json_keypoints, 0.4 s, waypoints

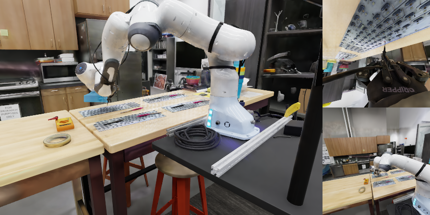R 716 169 62, 47 -62 -63, 79 62 -2, 10. Camera -413 720 358, 71 -64 -29, -67 -74 -1
{"arm": {"points": [659.7, 243.4, 137.5, 704.4, 159.7, 62.6, 728.1, 178.3, 61.9]}}

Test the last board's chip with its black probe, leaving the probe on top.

{"arm": {"points": [666.5, 251.4, 135.7, 720.3, 169.7, 65.5, 735.8, 182.3, 65.5]}}
